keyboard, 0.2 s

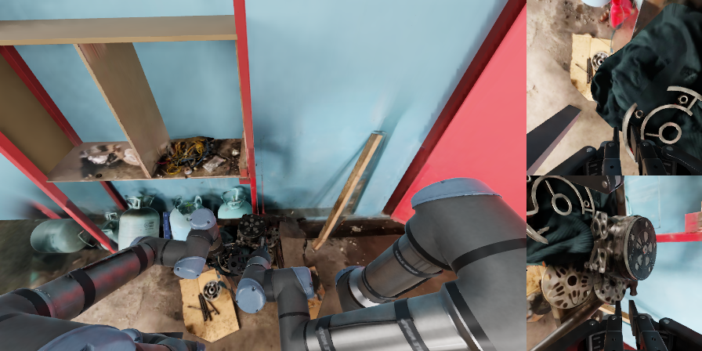R -10 787 394, 11 64 76, 9 -77 64, 13. L -200 870 372, 0 100 0, 88 0 47, 18. Camera 917, -1 71 70, 100 2 0

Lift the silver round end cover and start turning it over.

L> f5
